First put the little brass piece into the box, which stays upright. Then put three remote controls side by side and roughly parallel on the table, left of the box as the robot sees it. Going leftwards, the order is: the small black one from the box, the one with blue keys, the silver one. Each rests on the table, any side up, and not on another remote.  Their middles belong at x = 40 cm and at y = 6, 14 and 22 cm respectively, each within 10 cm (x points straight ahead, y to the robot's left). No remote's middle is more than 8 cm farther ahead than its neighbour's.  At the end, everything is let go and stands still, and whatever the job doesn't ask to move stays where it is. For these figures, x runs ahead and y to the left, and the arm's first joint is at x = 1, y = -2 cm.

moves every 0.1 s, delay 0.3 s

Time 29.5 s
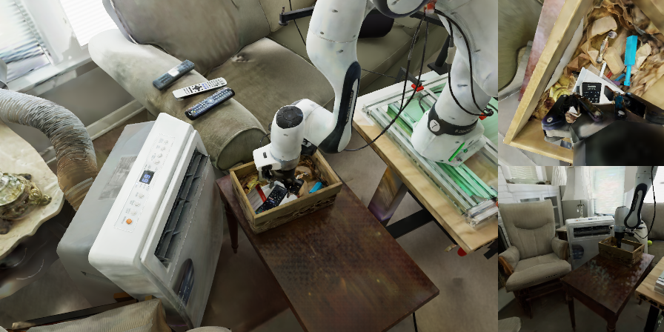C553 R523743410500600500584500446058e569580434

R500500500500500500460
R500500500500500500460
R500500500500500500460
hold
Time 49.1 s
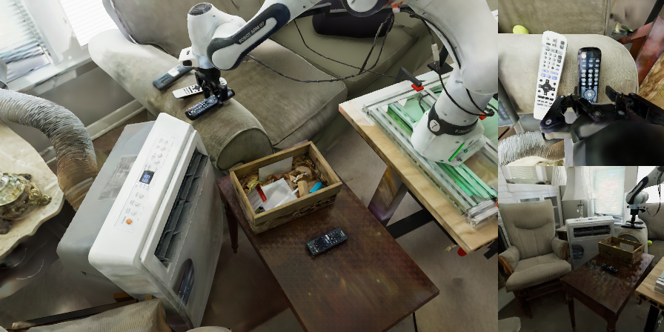C553 R466718489503600498570497429070e568599463

R492507501
R494505501
R496503501
R497500501
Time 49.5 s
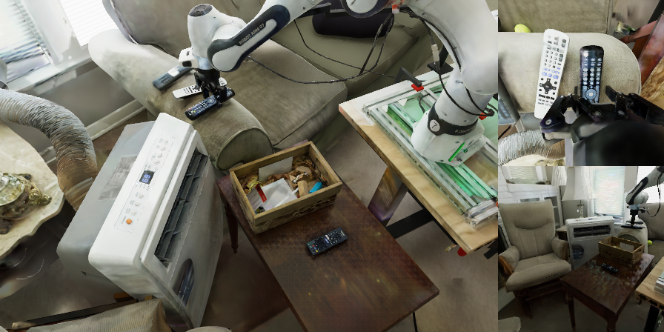C553 R464719489501600500570499429070e568600463

R498499501
hold
hold
hold
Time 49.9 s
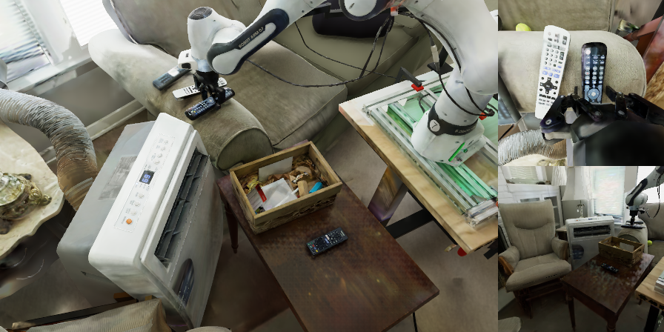C553 R463720489500600500570500428070e567601463

R502500499
R502500499
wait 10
R501499500499500499460
R501499500499500499460
R500499500500500500460
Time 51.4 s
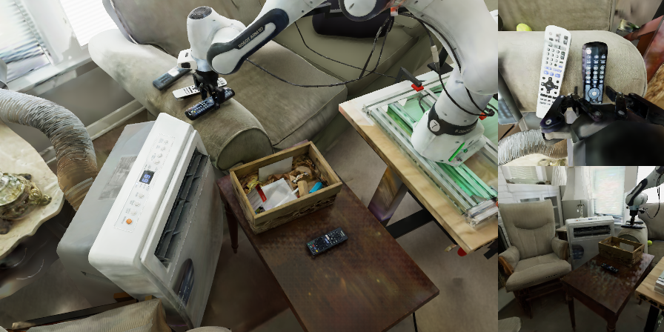C553 R463720489500600500569500428070e567601463

R499498500500500500460
R499499500500500500460
R499498500500500500460
R498498500500500500460
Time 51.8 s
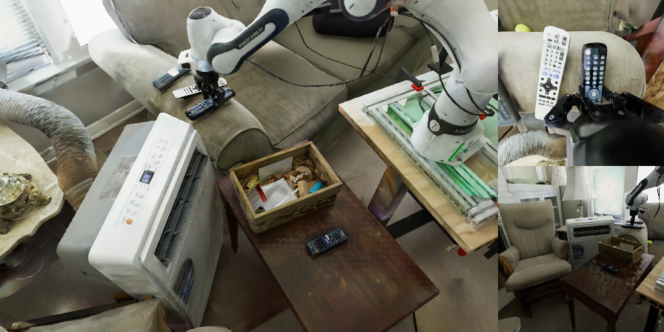C553 R464720489501600500569500428051e567601463

R498498500
R498498501
R498499500
hold
R500489499
R501479498
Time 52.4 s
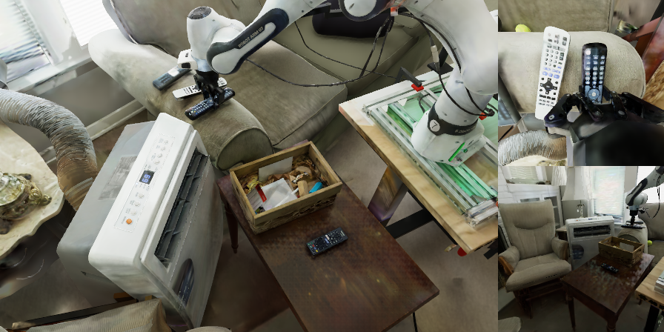C553 R463719489501600500569500428051e567601463

R510465490
R519453482
R534448469
R549447458
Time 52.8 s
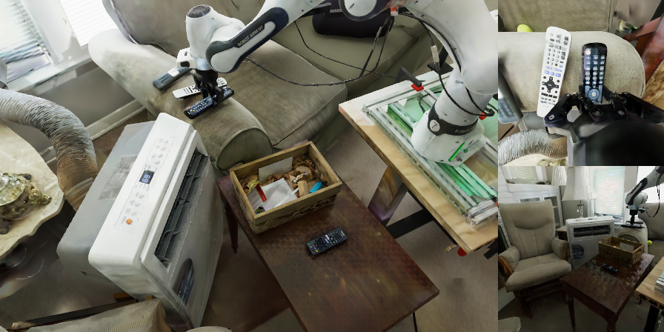C553 R462717489500600501570500428051e568598462

R559449452
R551463464
R554464464
R555464463
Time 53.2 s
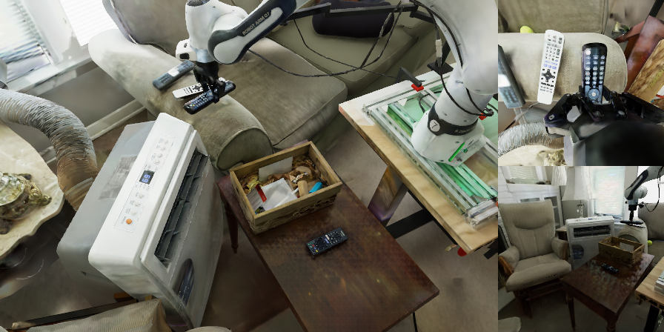C553 R467703480501600501570500429051e572585460

R558460457498502502490
R548468466498502502490
R536477479499501502490
R524487491499501503490
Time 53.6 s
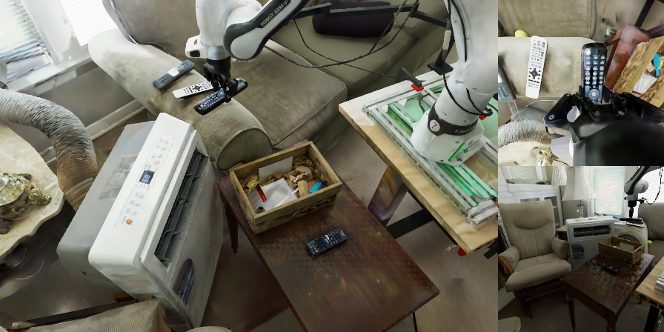C553 R479694470502600501570499429051e580571455

R516495497498502503490
R511499498498502503490
R508499498498502503490
R506498497
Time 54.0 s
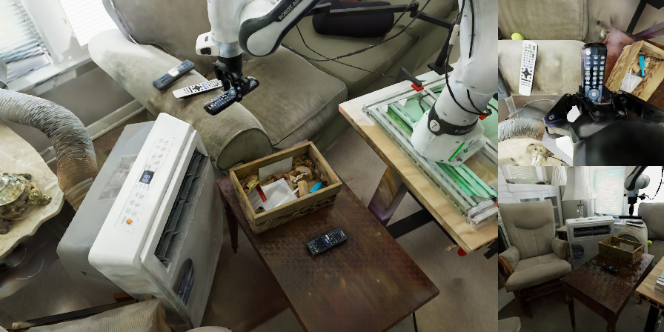C553 R486688465503600502571499429051e586562452

R505496497
R503496497
R501497499
hold
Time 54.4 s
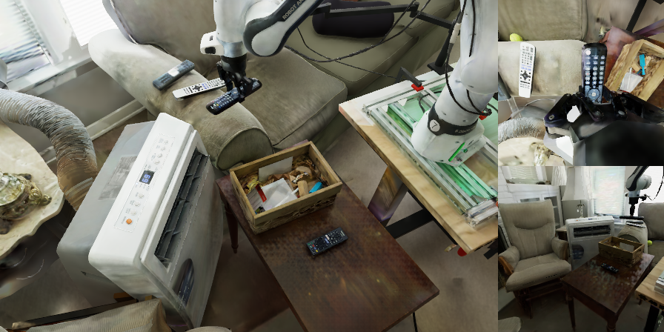C553 R487689465500600500569500428051e588561452

R498501501
R498502501
R498502501
R498502501
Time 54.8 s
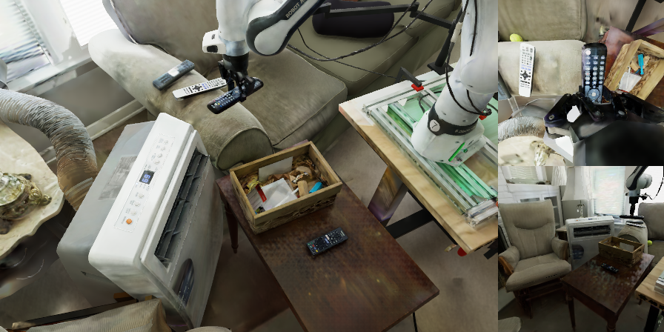C553 R488687464500600500569500428051e589560452

R498502501
R498502501
R498502500
R498502500
R498502500
R498502500
R498502500
R498501501
R497501501
R498500501
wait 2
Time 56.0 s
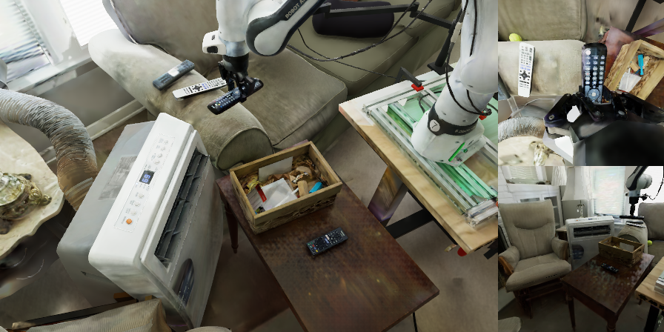C553 R488688464500600500569500428051e589560452

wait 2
R509503488
R518507477
R525510467
R532510460500503499490
R537507458501505500490
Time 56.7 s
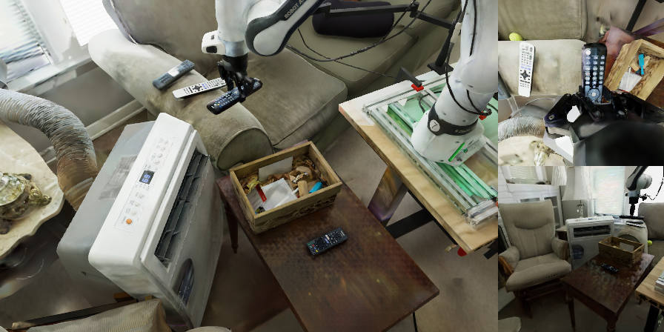C553 R488689463500600499570500428051e588560451

R540504458502507500490
R534499468502506500490
R535498468502507500490
R536499468502507501490
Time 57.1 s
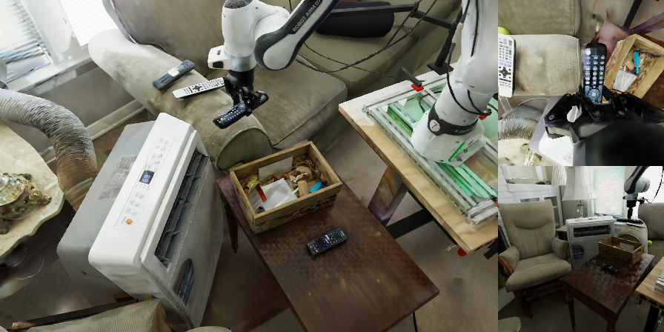C553 R494694451501600498569498428051e589559449

R538501464502508501490
R534500470502506500490
R535500469503506500490
R535500468503507501490
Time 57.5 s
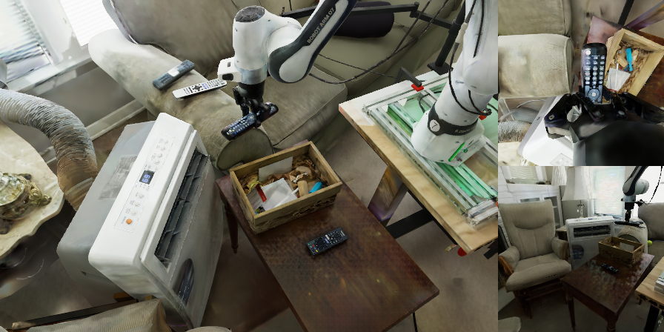C553 R502697442501600498566498425051e591556445

R537501465503507501490
R533500472503506501490
R534500472503506501490
R534500472503506501490
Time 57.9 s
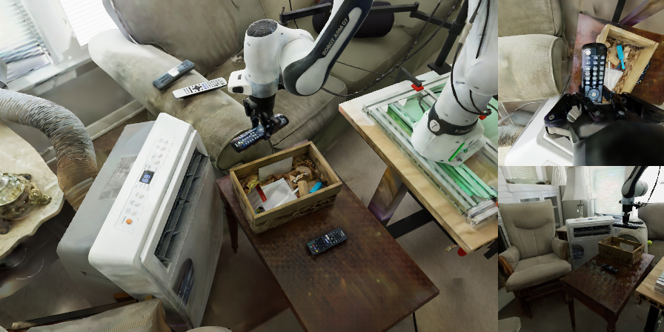C553 R509700432502600498563497422051e593554442

R537502468503506501490
R532500474503505501490
R532500473504505501490
R533501472504505501490
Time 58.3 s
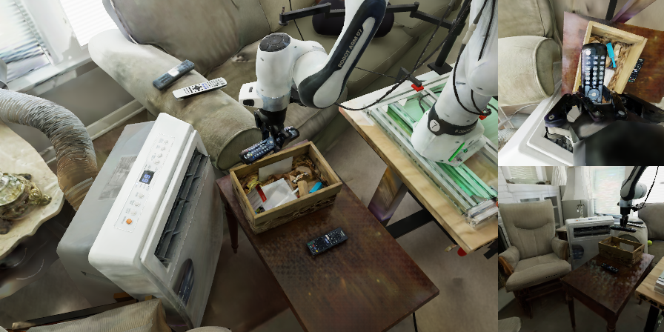C553 R516702422502600497560497420051e594553438

R535502469504506501490
R531500475503505502490
R531501474503505502490
R532501474503505502490
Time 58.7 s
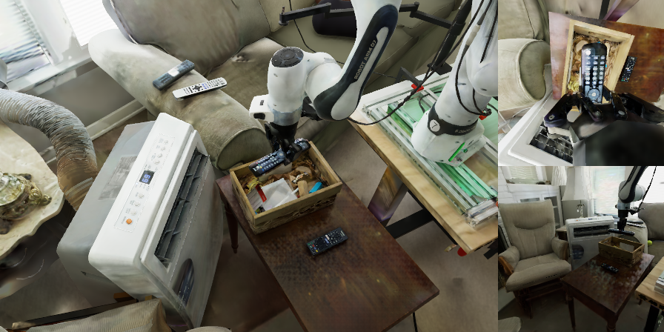C553 R524705413503600498556496418051e595552435

R535502470504506502490
R530500476503505502490
R530502476503505502490
R530503476503505502490
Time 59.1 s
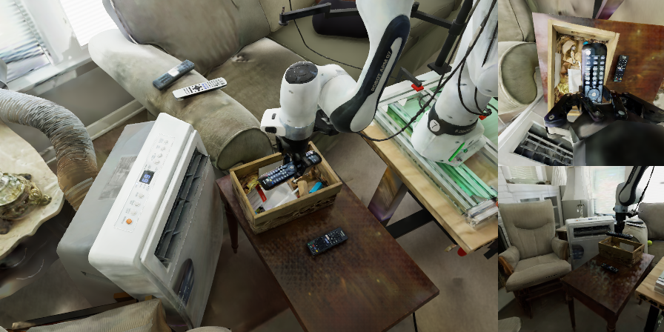C553 R531708403503600498553497415051e595552431

R532505473503506502490
R528504477503505501490
R528507475503505501490
R528510474502505501490
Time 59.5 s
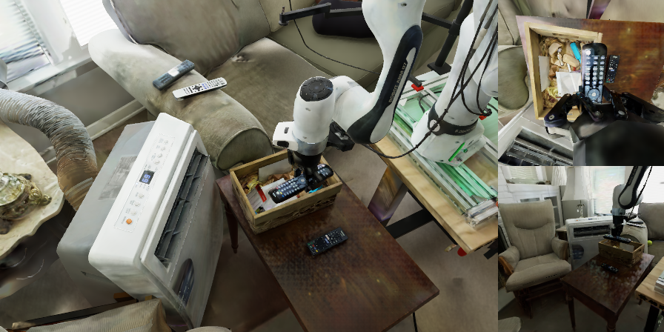C553 R538710394503600499550497413051e595552427

R530513470502506501490
R526512475501505501490
R526515474501504501490
R525517473501504501490
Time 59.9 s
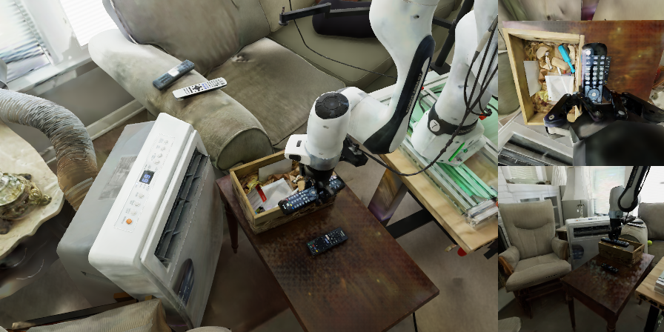C553 R545713385503600500547499412051e594553422

R528520470501504501490
R524516475501503501490
R523518473
R522519472
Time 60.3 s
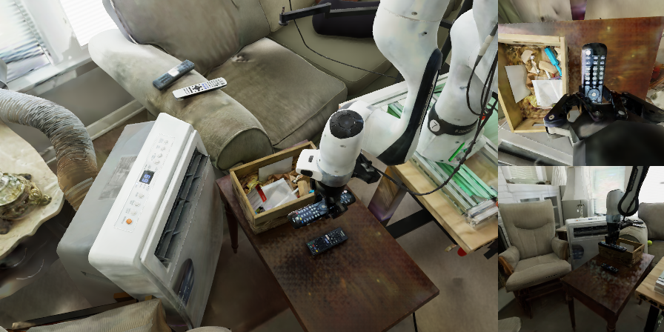C553 R552717376503600500544499410051e593555416

R522521469
R523526467
R523530467
R519528474
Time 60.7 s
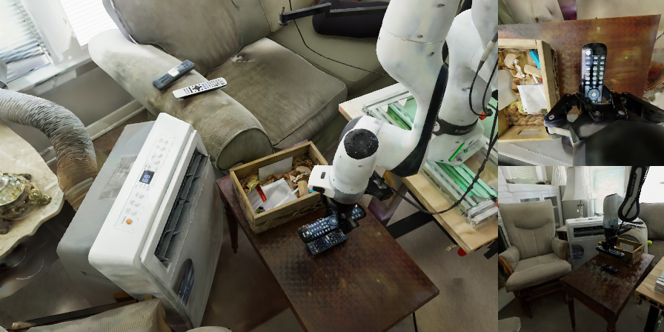C553 R559722368503600500544499410051e591559408

R517534478
R514538481
R510531487
R508532490
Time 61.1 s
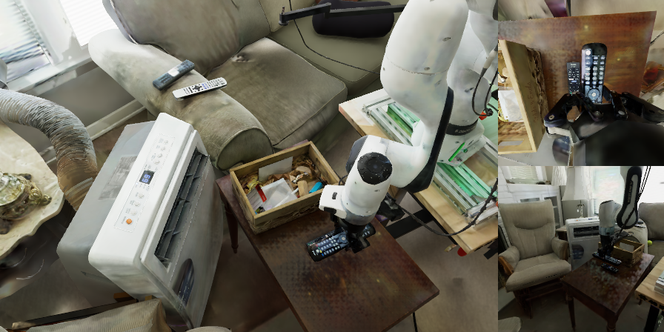C553 R565730358503600500544499410051e589565398

R506530493
R505526495
R505524497
R505520498
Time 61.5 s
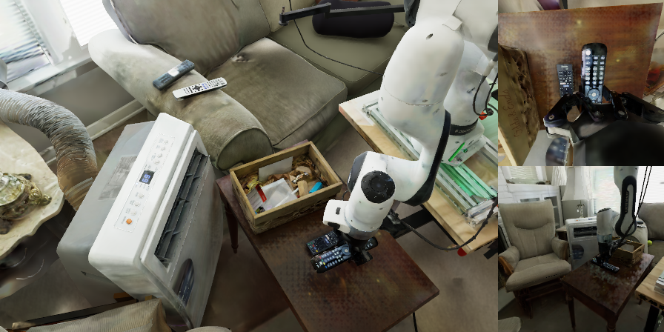C553 R567739355503600501543500410051e587572390

R504517499
R504514499
R504510499
R505509500
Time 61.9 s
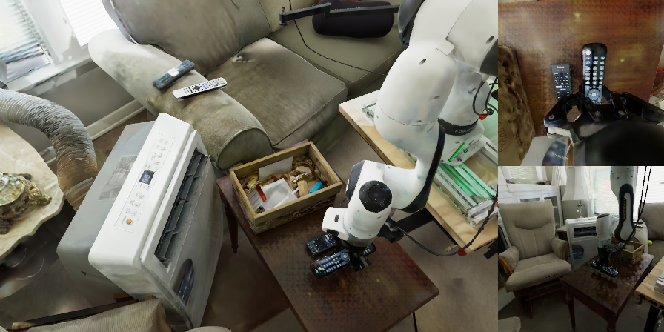C553 R567745354502600501543500410051e586578385

R505508500
R505509500
R505509500
R505507500
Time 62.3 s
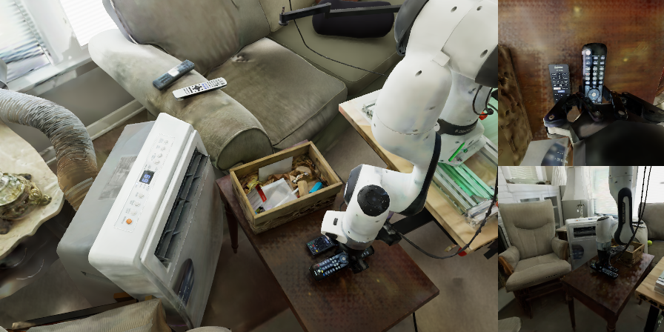C553 R567748354502600501544500410051e585581383

R505504501
R505502501
R505500501
R505499501500502500519
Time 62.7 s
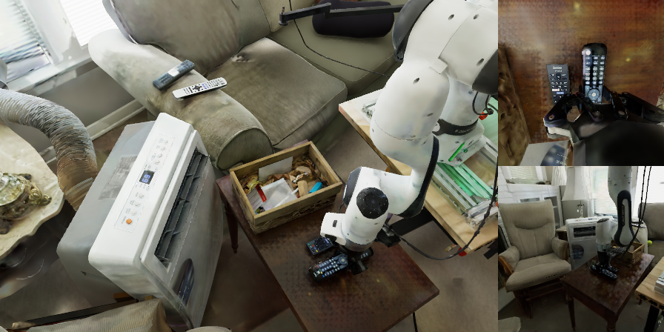C553 R567751354502600501544500410051e585583382

R506499501500502500519
R505499501500501500519
R505499502501501500512
R504499502
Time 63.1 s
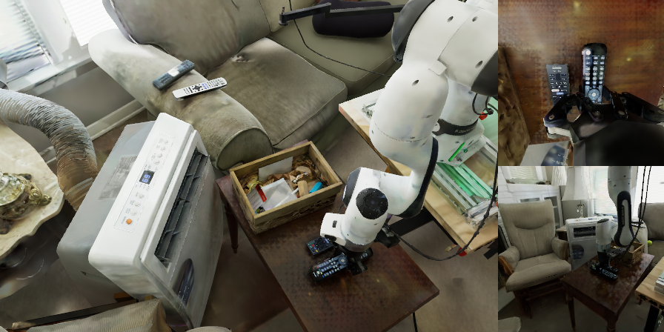C553 R567751353502600501543500410058e585583382

R503499502
R502499502
R501499502
R500499502
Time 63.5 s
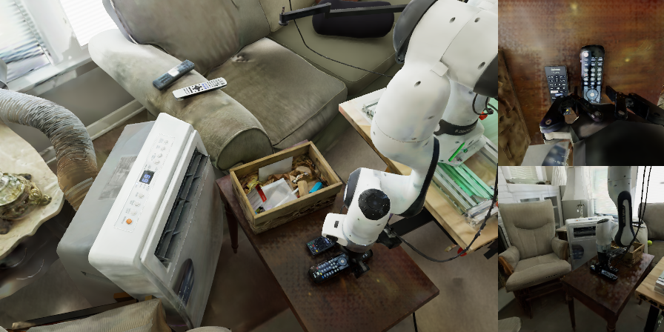C553 R568751353502600501542500409070e585583381

hold
hold
hold
hold
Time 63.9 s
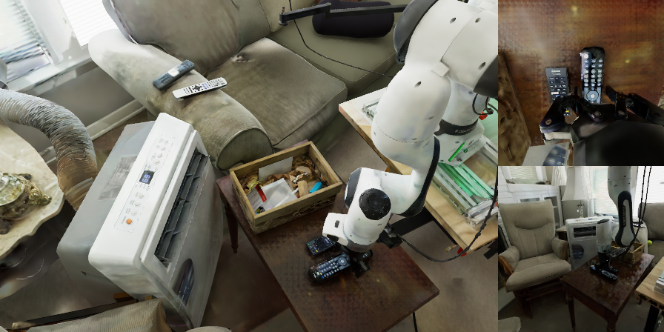C553 R568751354502600501542500409070e585582382

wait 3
R498478502
R497457504
R487444519
R478437535
R470439550500498500500
R466444559
R467448561499498501500
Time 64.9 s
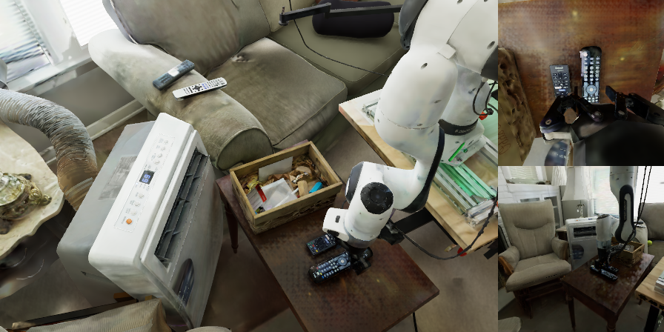C553 R565741355501600501541500409070e587574389

R468451558498498502500
R469452556498497503500
R469452554498497503500
R467452554499497503500
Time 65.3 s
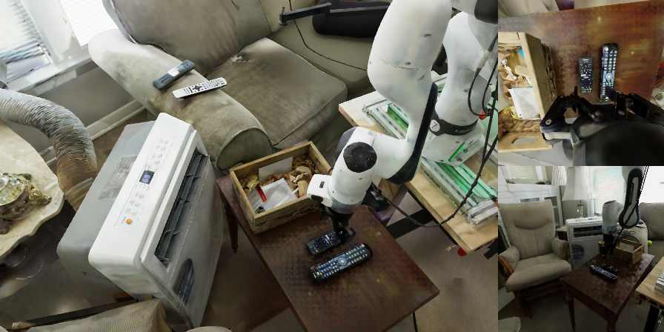C553 R553726372499600500540500408070e588562407

R466451554499498503500
R466452554499498503500
R467452554498498504500
R470459549498498503500
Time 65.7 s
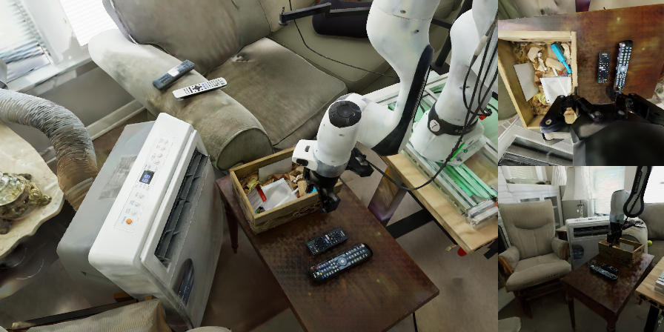C553 R542713389495600498541500409070e594553422

R474467544499498503500
R476473539499498502500
R483482525
R480486524498498501500
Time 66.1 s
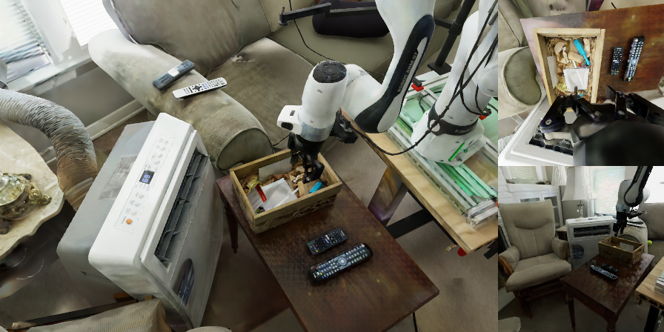C553 R531701405491600496541500409070e602548430

R476489526498498501500
R470490532497498502500
R474492526498498501500
R472496527497499501500
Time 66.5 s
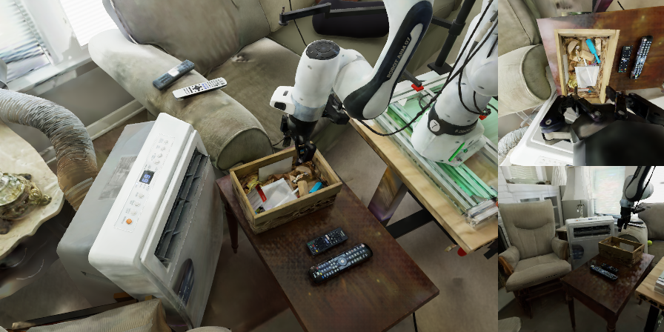C553 R527697414489599496542501409070e606546432

R470500527497499501500
R466503531496499502500
R471505525496499501500
R469507527496499501500
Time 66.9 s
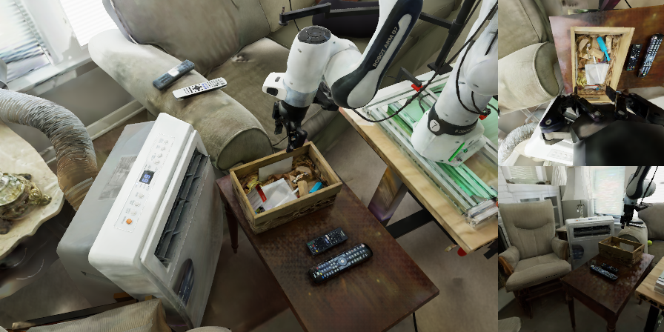C553 R521694424487599497542502409070e606546435

R467508528496498501500
R463508533495498502500
R469507526496499501500
R468508528495499501500
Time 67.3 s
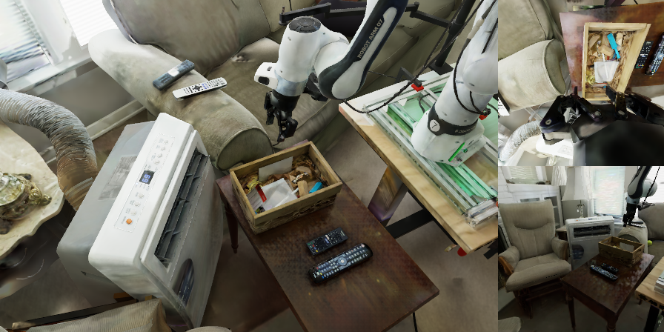C553 R515694433485599496542503410070e603548439

R467508529495499501500
R463508533495498502500
R468507527496499501500
R467508528496499502500
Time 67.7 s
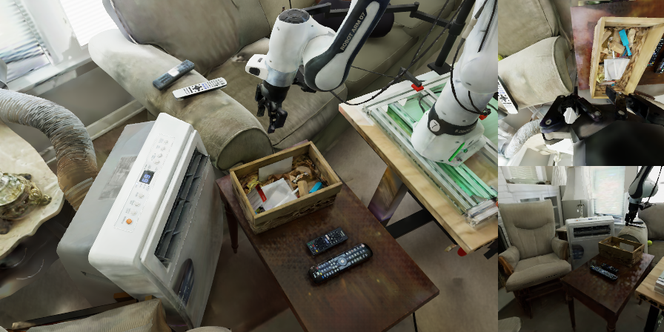C553 R508695442483598495543503410070e600551444

R466509529495499502500
R463509534495498502500
R469508528495499502500
R467509530495499502500
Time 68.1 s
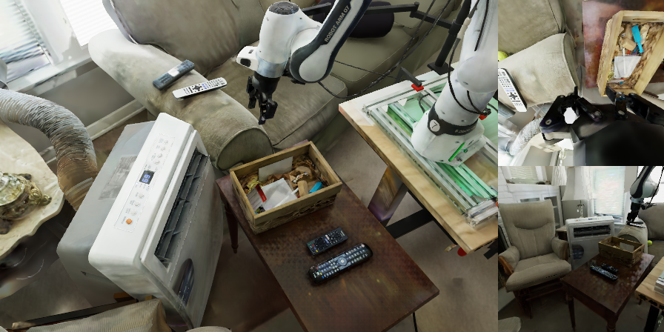C553 R501696451481598494543503410070e597554450

R466509530495499502500
R463508534495499502500
R468508527495499502500
R467509529495499503500
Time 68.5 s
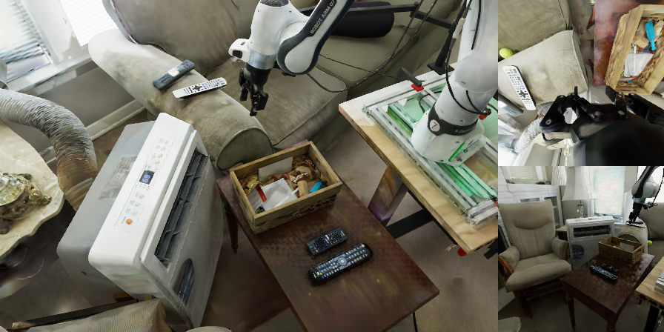C553 R494696461480598493543503410070e594558455

R466510531495499503500
R463509535495499503500
R468509528495499502500
R467509530495499503500
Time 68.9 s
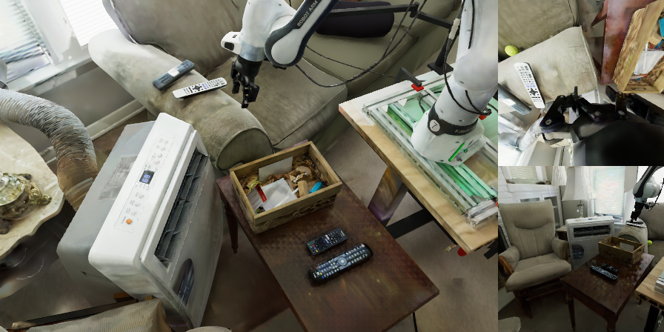C553 R487697470478597492543503410070e591562460

R465510532495498503500
R462510536495498503500
R468510530495499503500
R467511531495499503500
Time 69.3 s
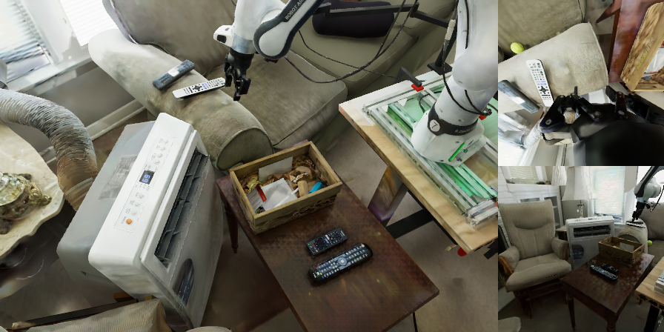C553 R481697480476597491543503410070e588567465

R466512533495499502500
R463513537495499502500
R468512530496499502500
R467515532496499502500
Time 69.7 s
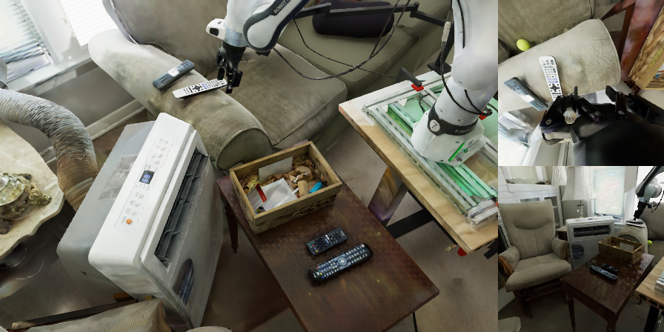C553 R474698489475596491544503410070e586573469

R467518532496499501500
R466518534496499501500
R468518531497499502500
R470519526497499502500
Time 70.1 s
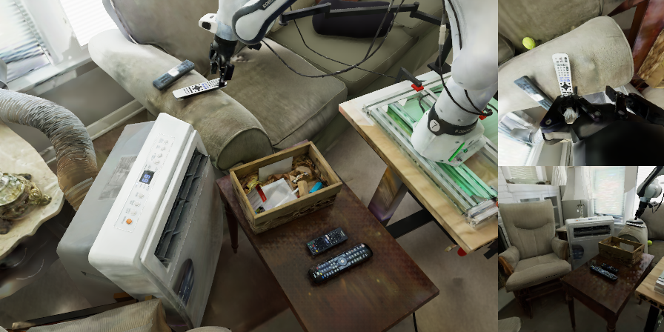C553 R467699498475596490543502410070e582581473

R474519521497499502500
R477518518498498501500
R480517516498498501500
R482515514
